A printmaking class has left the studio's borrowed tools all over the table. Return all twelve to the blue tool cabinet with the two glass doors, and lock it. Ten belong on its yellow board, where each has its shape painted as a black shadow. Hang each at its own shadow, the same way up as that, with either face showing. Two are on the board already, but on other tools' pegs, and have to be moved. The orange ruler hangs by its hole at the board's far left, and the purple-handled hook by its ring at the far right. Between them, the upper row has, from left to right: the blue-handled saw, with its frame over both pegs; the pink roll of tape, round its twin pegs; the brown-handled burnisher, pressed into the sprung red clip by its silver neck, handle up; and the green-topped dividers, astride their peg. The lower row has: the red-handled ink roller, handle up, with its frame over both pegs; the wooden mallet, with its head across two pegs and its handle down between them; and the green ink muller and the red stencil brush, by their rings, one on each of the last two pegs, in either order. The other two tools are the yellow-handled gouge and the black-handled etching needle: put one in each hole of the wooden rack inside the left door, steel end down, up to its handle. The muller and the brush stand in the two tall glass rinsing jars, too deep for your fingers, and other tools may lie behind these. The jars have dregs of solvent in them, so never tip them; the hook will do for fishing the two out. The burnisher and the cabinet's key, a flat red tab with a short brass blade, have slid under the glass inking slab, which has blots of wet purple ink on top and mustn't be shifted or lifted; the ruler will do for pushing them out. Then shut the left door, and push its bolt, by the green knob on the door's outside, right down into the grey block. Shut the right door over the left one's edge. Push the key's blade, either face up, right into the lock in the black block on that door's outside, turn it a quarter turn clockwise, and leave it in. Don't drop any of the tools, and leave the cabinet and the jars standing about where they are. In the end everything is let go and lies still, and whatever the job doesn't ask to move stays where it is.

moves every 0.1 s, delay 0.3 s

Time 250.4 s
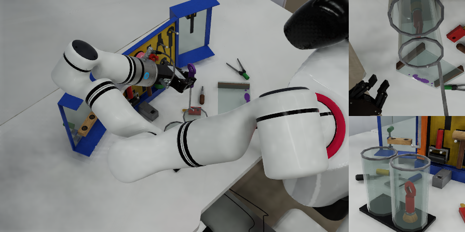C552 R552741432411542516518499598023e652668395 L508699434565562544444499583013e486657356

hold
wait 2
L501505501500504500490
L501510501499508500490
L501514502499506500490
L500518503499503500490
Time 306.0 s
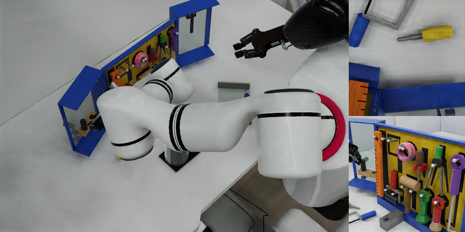C552 R541720477409542496495500600022e651670443 L449730427446579528447493416023e478642359

L514499505488529492500
L513500507490530492500
L513504507491530491500
L513505510493530491500e502503504
L513506509496529491500e504513505
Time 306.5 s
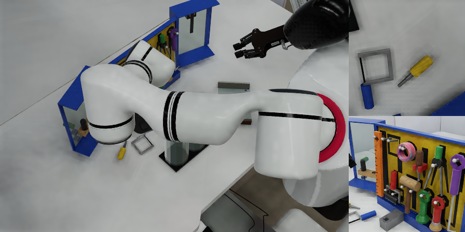C552 R541720477409542496495500600022e651670443 L458729427473592528409485461023e474631357

L517510506496527490500
L513509503497520492500
L512505506499514494500
L507502504500507497500
L504500503
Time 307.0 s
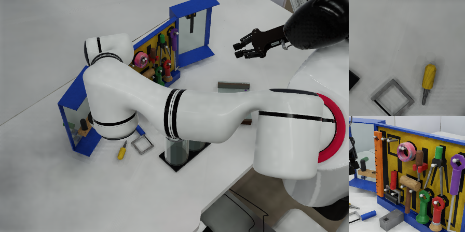C552 R541720477409542496495500600022e651670443 L464732431501597526401497515023e475632360

L502500502
hold
hold
hold
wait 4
L499505493
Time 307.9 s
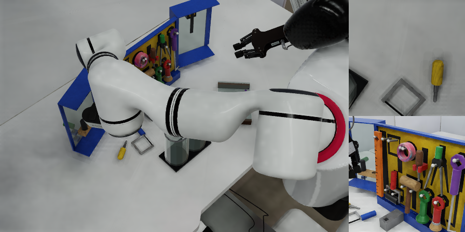C552 R541720477409542496495500600022e651670443 L465733432505597526402500521023e476635361

L497511485
L493521474499498500500
L491528469
L493531473
L495532479
L500528489
L501524495
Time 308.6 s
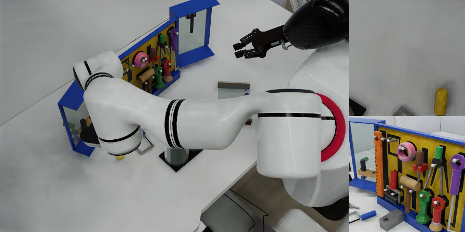C552 R541720477409542496495500600022e651670443 L463743422505597526402500520023e476639357

L502519500
L503517501
L502515502
L502514502
L502508502
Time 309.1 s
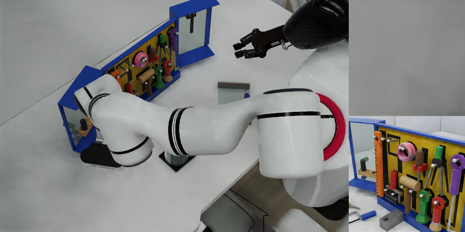C552 R541720477409542496495500600022e651670443 L462755419505597525402499520023e479646357

L502502501
L500500501500499500476
L500500500500499500476
L499500500500500500487
L499500499500500500487
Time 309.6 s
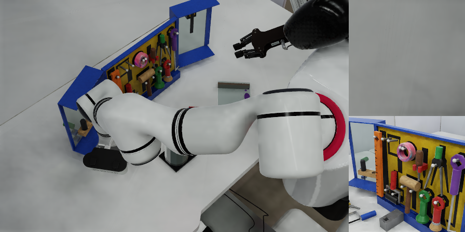C552 R541720477409542496495500600022e651670443 L463758420505597525402500519014e482649359

L500500500500500500487
hold
hold
hold
hold
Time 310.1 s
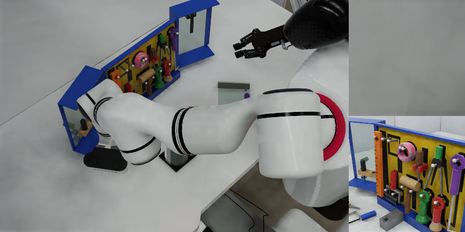C552 R541720477409542496495500600022e651670443 L463758420505597525402500519014e481649358

hold
L500491500
L500482500
L497482499506504503490
L496486498511507505490
L495487495517510509490
L495483498523514513490
L495483495525515515490
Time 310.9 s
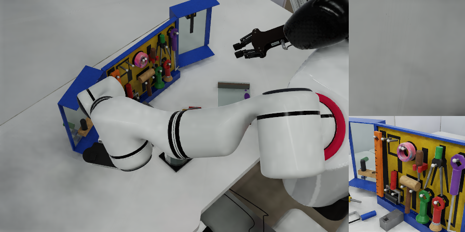C552 R541720477409542496495500600022e651670443 L464751421504594534403495525014e479647349

L496486495523513514490e529531444
L499493494514505507490
L504495497513505507490
L502493502511506508490
L503495499512504506490
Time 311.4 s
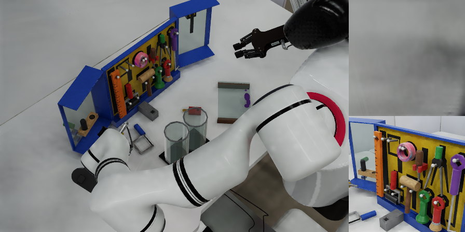C552 R541720477409542496495500600022e651670443 L462743421496574567418459541014e485654324

L503493501511506508490
L503492501514505511490
L501485505518511521490
L501485506519509522490
L503483509518508524490
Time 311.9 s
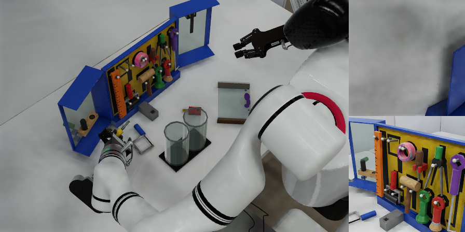C552 R541720477409542496495500600022e651670443 L460737423493555583440431541014e499667320

L501482511515506527490
L497481513512504529490
L495482514508501530490
L494483514504499531490
L493486513498496531490
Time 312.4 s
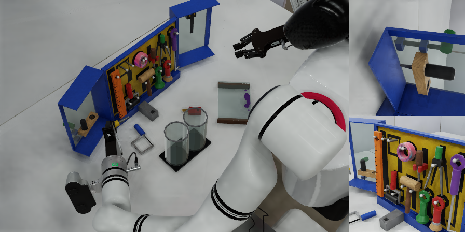C552 R541720477409542496495500600022e651670443 L458729425485525596492403524014e511676328

L490488513494493531490
L490494510489491530490
L490497510485490527490
L490498510481489525490
L489501510478487523490
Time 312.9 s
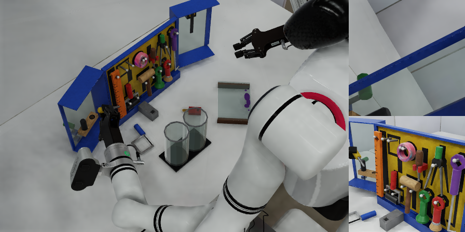C552 R541720477409542496495500600022e651670443 L453722432466517593548418532014e520680334

L488504509476487520490
L486506506475486517490
L485506504473487517490
L487505506474488515490e465495527
L490505505481490509490e474495531
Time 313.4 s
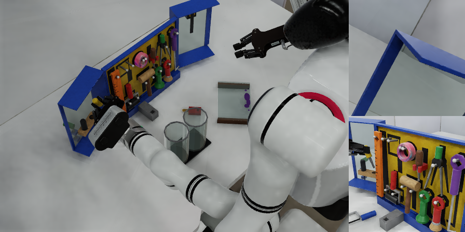C552 R541720477409542496495500600022e651670443 L447724437438532571562465570014e528681337

L493502506486493506490
L498502505494497503490
L502500506
hold
hold
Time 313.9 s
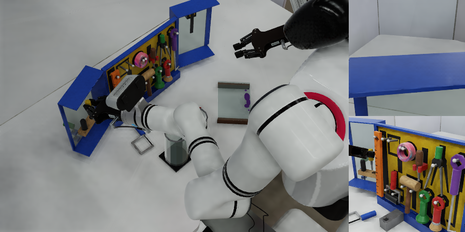C552 R541720477409542496495500600022e651670443 L443727439423540549554500584014e519680346

L500498501
hold
hold
hold
hold
